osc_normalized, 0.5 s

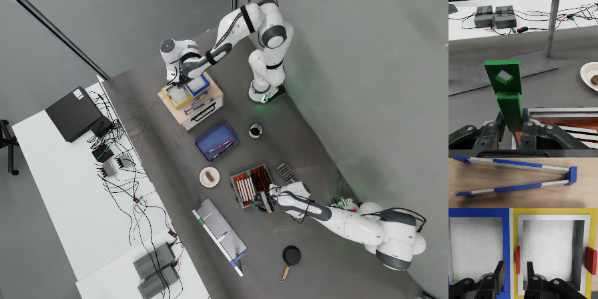R 476 -718 296, 2 0 -100, 99 15 2, 29. L 470 134 168, 77 -10 -63, -13 -99 -1, 20. Camera 563 -58 1479, -8 -15 -99, -86 50 0

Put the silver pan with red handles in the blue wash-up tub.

[0.001, -0.004, -0.077, 0.000, 0.000, 0.000, 0.31, 0.000, 0.000, 0.000, 0.000, 0.000, 0.000, 1.00]
